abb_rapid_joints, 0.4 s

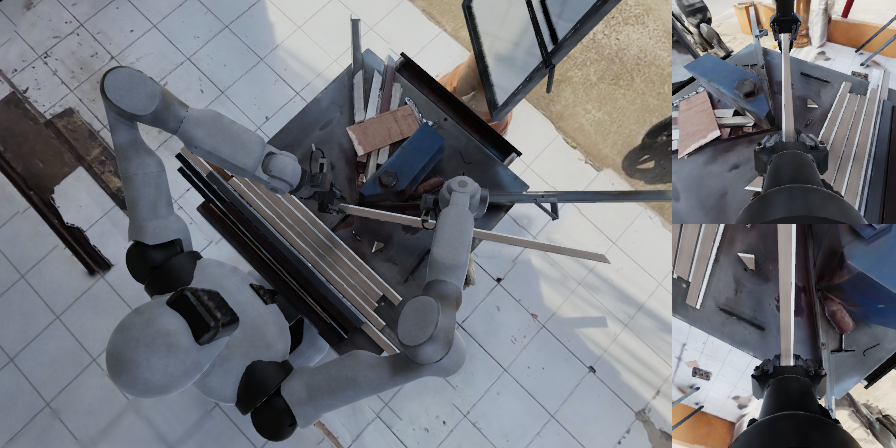R joints -123 -76 66 66 31 2 -67, 628 -202 73, 14 -19 -97, 80 60 0, 28. L joints 111 43 -66 -124 -108 23 -9, 433 61 71, 34 -46 -82, -80 -60 0, 28. Camera 222 -126 1219, 13 15 -98, 74 -67 0
T_ROB_R: MoveAbsJ [-123.0,-76.3,66.1,66.3,31.4,1.9,-66.6], vmax, fine, tool0;
T_ROB_R: g_MoveTo 28.4;
T_ROB_L: MoveAbsJ [111.2,43.1,-65.5,-123.7,-108.3,22.6,-9.4], vmax, fine, tool0;
T_ROB_L: g_MoveTo 28.3;

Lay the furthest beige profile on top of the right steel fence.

T_ROB_R: MoveAbsJ [-126.0,-77.4,67.5,61.7,26.6,5.1,-66.9], vmax, fine, tool0;
T_ROB_R: g_MoveTo 0.0;
T_ROB_L: MoveAbsJ [112.9,46.9,-67.7,-123.6,-114.2,19.1,-15.1], vmax, fine, tool0;
T_ROB_L: g_MoveTo 0.0;
